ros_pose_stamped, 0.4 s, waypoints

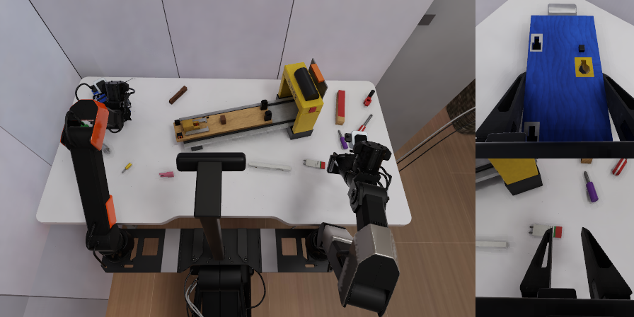R 219 -362 148, 76 -6 -64, -10 -99 -2, 30. L 518 424 22, 68 51 -53, 61 -79 1, 76. Camera -178 -37 896, 46 -2 -89, -1 -100 2
right_pose: {position: {x: 0.2188, y: -0.3622, z: 0.1483}, orientation: {x: 0.905, y: -0.053, z: 0.422, w: 0.011}}
right_gripper: {position: 0.0302}
left_pose: {position: {x: 0.5178, y: 0.4236, z: 0.0217}, orientation: {x: -0.827, y: -0.283, z: -0.462, w: 0.150}}
left_gripper: {position: 0.0761}

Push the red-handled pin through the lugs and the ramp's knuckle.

right_pose: {position: {x: 0.3291, y: -0.4552, z: 0.0739}, orientation: {x: 0.931, y: -0.233, z: 0.277, w: 0.048}}
right_gripper: {position: 0.0437}
left_pose: {position: {x: 0.4858, y: 0.3319, z: 0.0717}, orientation: {x: -0.875, y: -0.077, z: -0.474, w: 0.060}}
left_gripper: {position: 0.0616}
